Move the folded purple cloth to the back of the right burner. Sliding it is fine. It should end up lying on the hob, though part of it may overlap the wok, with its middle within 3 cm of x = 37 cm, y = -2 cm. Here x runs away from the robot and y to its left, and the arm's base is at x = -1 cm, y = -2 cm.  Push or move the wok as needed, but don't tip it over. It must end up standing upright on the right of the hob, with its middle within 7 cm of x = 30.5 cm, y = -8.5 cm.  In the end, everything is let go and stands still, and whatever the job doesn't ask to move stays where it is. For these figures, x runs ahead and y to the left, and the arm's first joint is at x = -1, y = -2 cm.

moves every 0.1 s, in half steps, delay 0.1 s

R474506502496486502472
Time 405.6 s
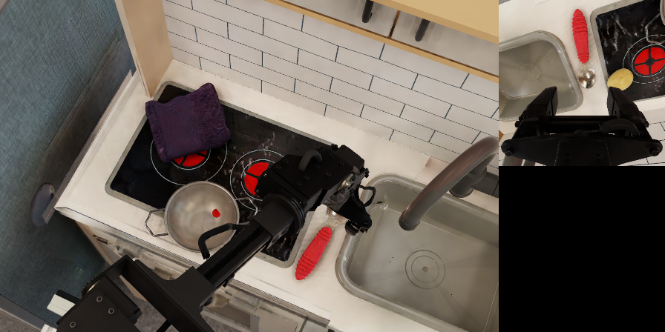C567 R525682315514598515423501563056

R446520504492472505472
R427522507491468507484
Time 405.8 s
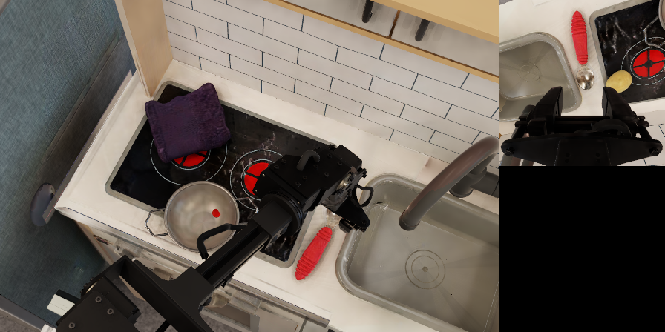C567 R523682315513598515420501560038

R421520509492470505500
R431518507494474504500
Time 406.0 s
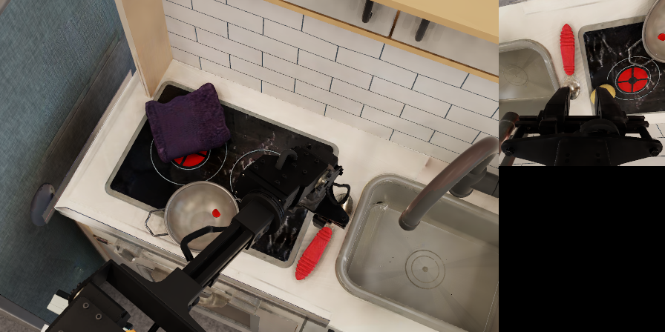C567 R517684316510599513415501552029

R431520509494472504500
R427522509494472506500
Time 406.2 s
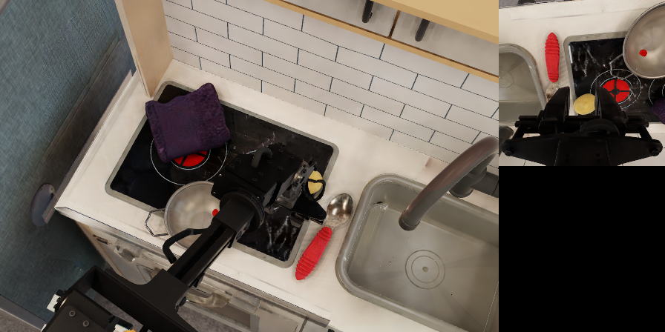C567 R510686317507599512411501545029

R433520508494474504500
R437522508494474504500
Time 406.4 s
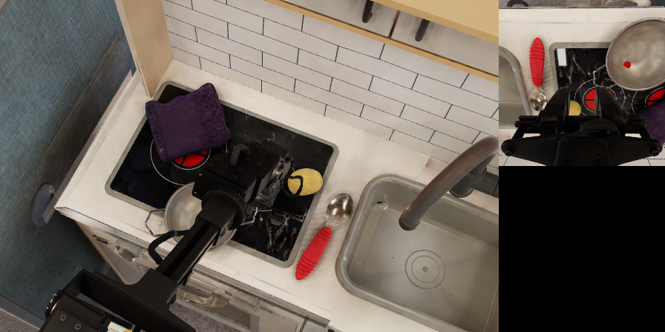C567 R504688318505599510407501537029

R441526506494476504500
R448526504494478504500
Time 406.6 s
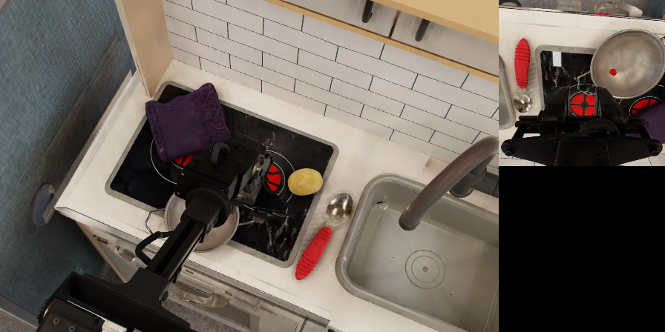C567 R499689319503600509405500530029

R456522503494482504500
R464522502494484504500
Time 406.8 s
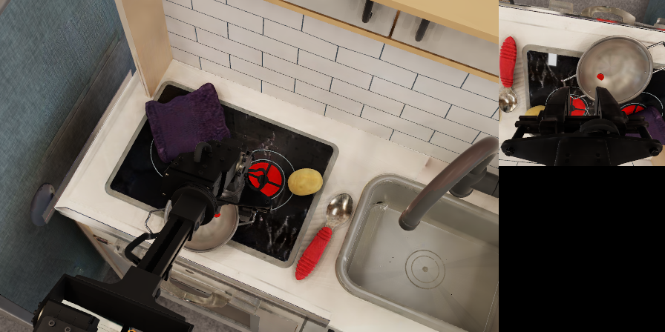C567 R494690320502600509403500524029

R470522500494486504500
R476524498494488504500
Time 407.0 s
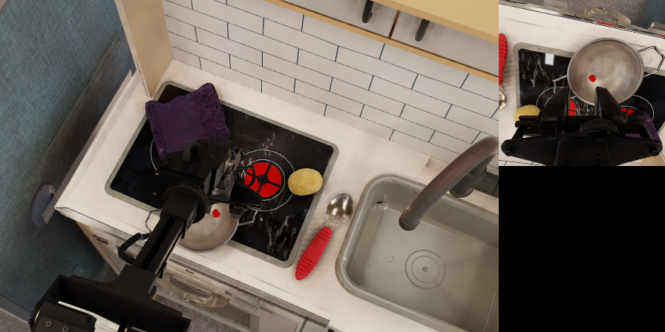C567 R491691320502600508402500520029

R480520499494490504500
R480520499494490504500
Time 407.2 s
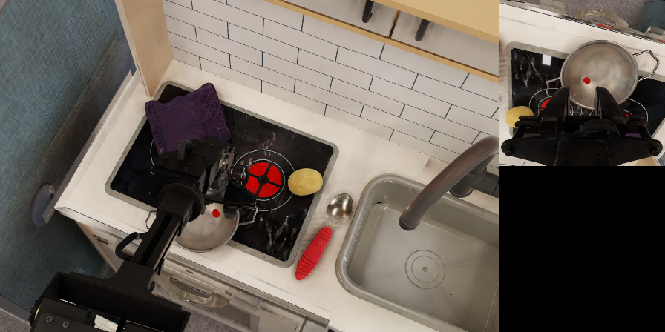C567 R490692321501600507401500517029

R480520499496490504500
R482518499496490504500
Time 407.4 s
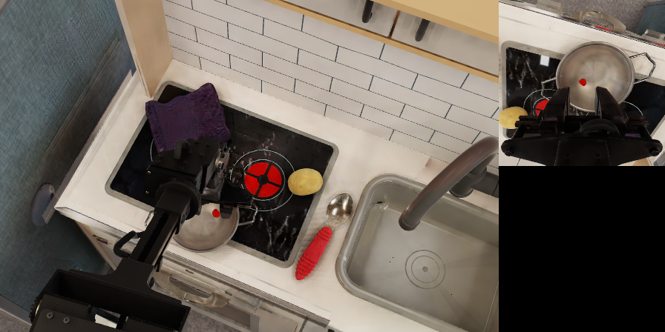C567 R488693321500600507401499514029

R484518497494492502500
R490514497496496502500
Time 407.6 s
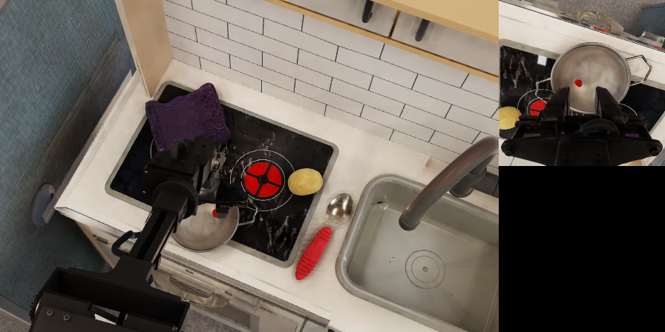C567 R487694321499600506401499511029

R494512496
R496510496
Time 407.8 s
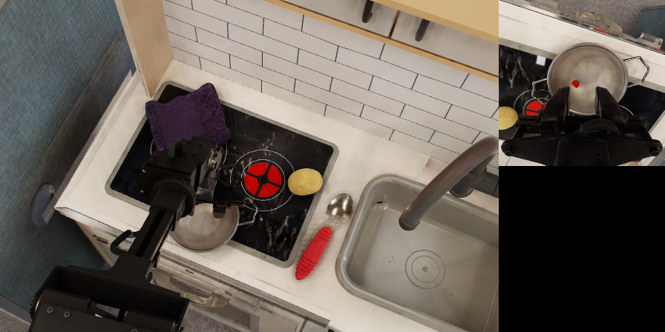C567 R486694321499600506401499510029

R496510496
R496510498
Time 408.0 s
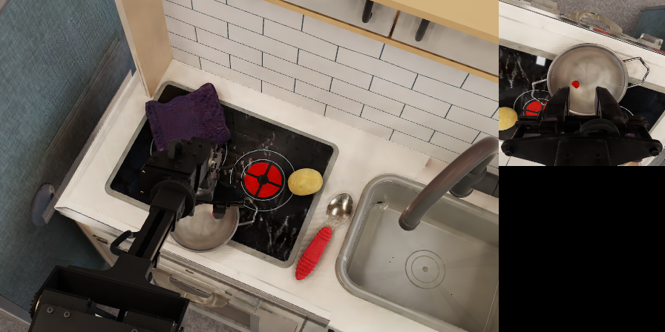C567 R486694321499600506401499510029

R498510496
R496510496
R496510496
R498508496
R498510496
R496510496
R496510496
R496508498
R494528494
R495546488
R499552486494498502500
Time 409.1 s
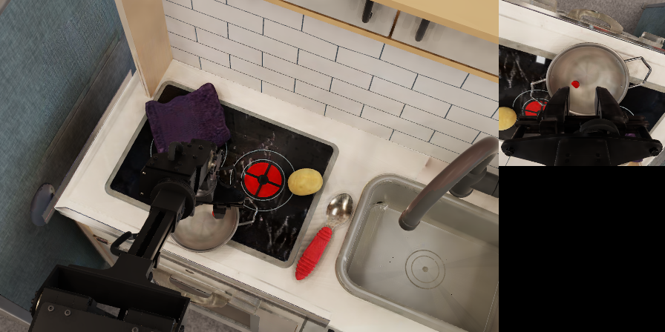C567 R486696321499600507401499510029

R505544490494498502500
R521528491
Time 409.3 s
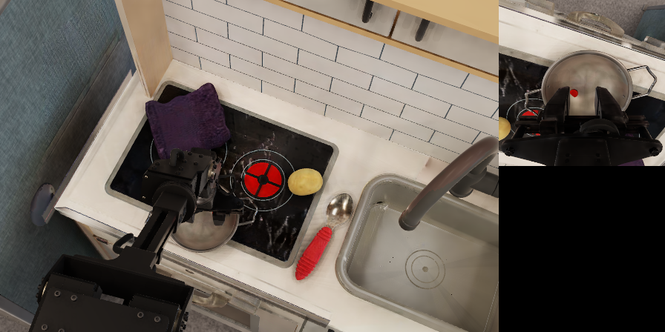C567 R486700321499600507400499509029

R533518488
R555510490
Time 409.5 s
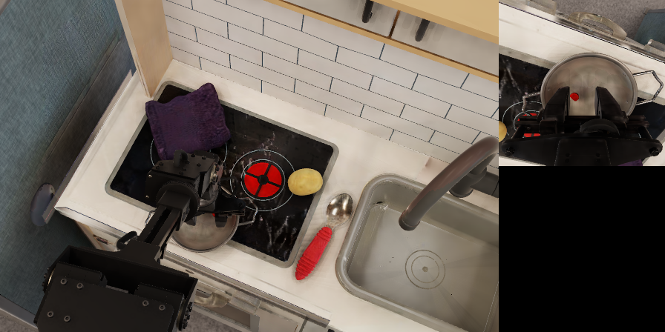C567 R487702320499600506400499506029

R569508489
R577510485496506502500
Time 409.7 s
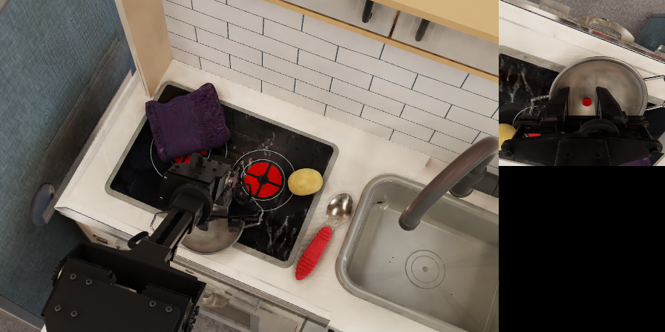C567 R492703319499600505400499505029

R575510489496506502500
R549510489496506502500
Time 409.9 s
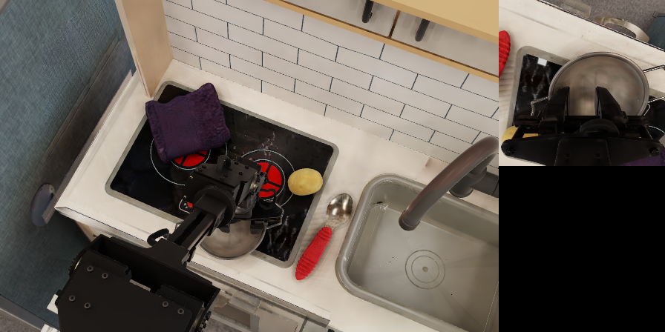C567 R499703319500600505400499505029

R535510488496504504500
R533508492
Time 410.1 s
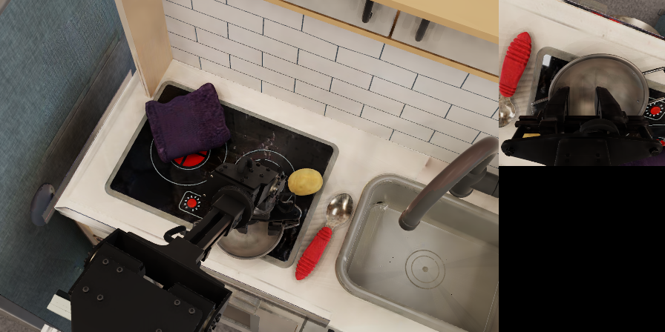C567 R504703318500600505400500507029

R518472493
R500438494
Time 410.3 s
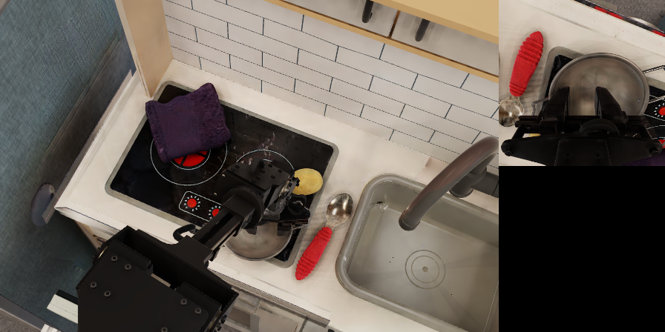C567 R507703318499600504400499507029

R496450500
R500478506
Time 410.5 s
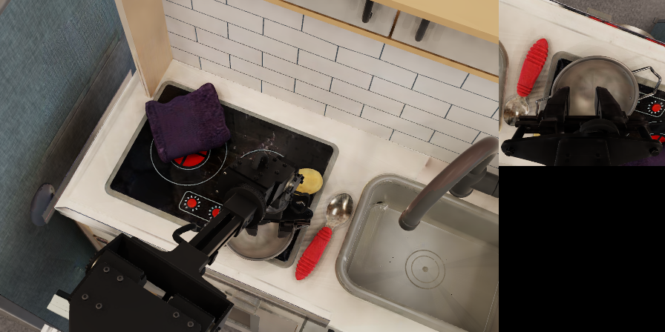C567 R507697317498600502400498507029

hold
R498504500
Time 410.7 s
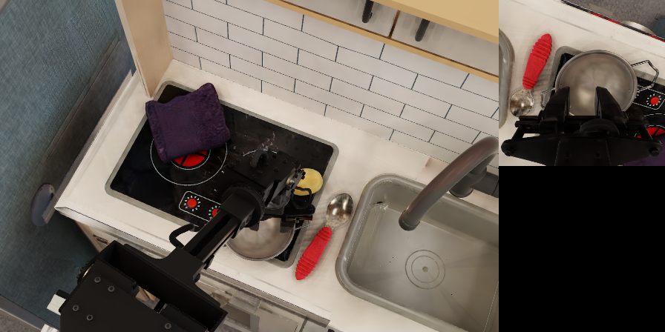C567 R507696317499600503400498507029

R498504500
hold
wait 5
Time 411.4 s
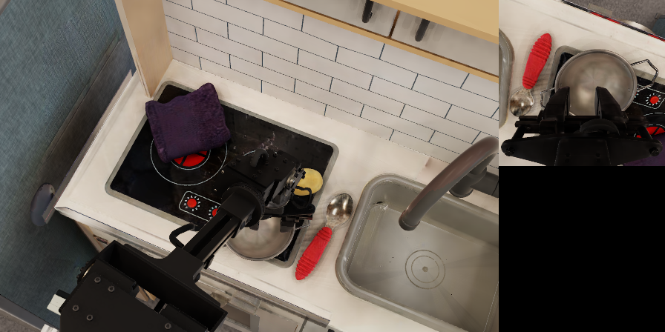C567 R507695317499600503400498507029

R480494523500492500527
R465486546500482500527
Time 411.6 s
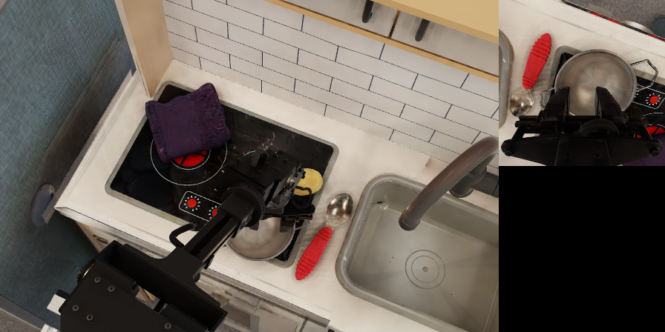C567 R507695318498600503400498507035

R469490540500482500516
R463500542498486500500
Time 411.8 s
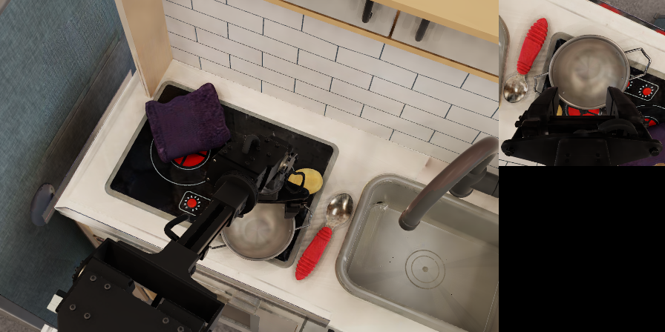C567 R504693322499600504400499501055

R457502549498486500500
R450502561498480500500
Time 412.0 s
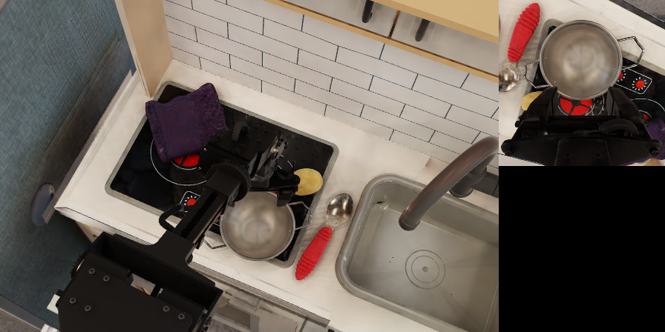C567 R501693326498600504400498498055

R465504538498486500500
R465506538498488500500
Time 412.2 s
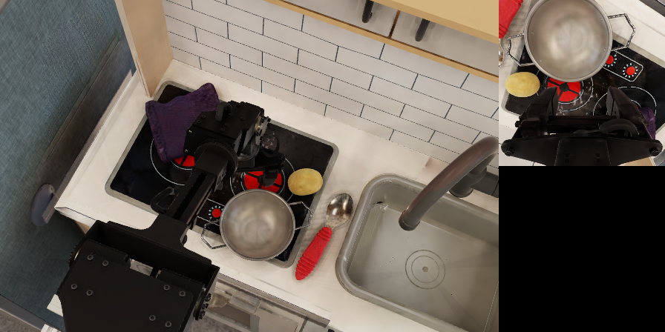C567 R497692332498600504400498492055

R461506547498486500500
R450508559498482500500
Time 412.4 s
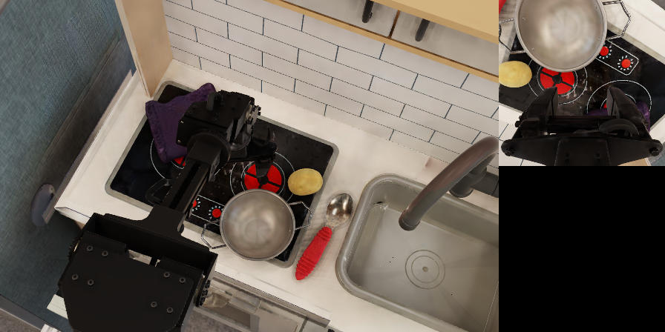C567 R495692335498600504401498489055

R466508536498488500500
R466514536498488500500
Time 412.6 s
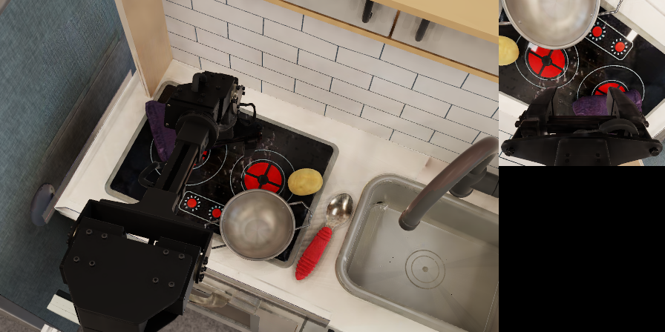C567 R490692341498600504401498483055

R463518542498486500500
R461520545498486500500
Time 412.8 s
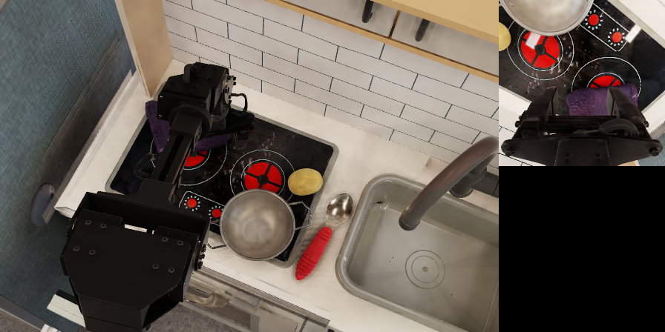C567 R488693345497600505402498480055

R466520536496488500500
R481514519496494500500
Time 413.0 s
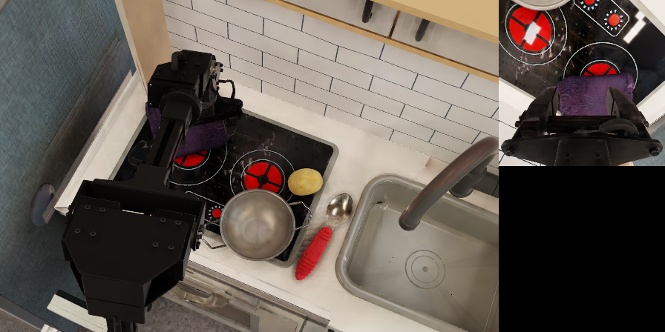C567 R484694349497600504403498475055

R483516513498494500500
R485516515498492500500
